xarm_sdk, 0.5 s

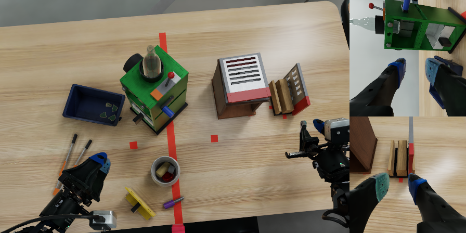R 292 -332 120, 87 2 -49, 4 -100 3, 23. L 244 133 189, 75 -63 -21, -26 0 -96, 25. Camera 149 0 813, 26 -3 -96, -10 -99 0
right.set_servo_cartesian([292.2, -331.5, 120.1, 176.6, -60.4, 5.2])
right.set_gripper_position(206)
left.set_servo_cartesian([244.2, 132.7, 189.0, -102.0, -9.4, -127.8])
left.set_gripper_position(226)

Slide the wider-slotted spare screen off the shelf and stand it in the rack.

right.set_servo_cartesian([354.8, -261.7, 184.3, 178.6, -50.0, 4.5])
right.set_gripper_position(142)
left.set_servo_cartesian([244.3, 132.9, 189.0, -102.1, -9.5, -127.9])
left.set_gripper_position(215)
